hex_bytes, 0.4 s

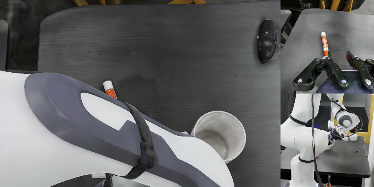R 1 664 170, -12 64 76, 99 -1 16, 42. Camera 760, 1 94 35, 100 -1 0

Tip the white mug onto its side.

7509895C16DE76791885A
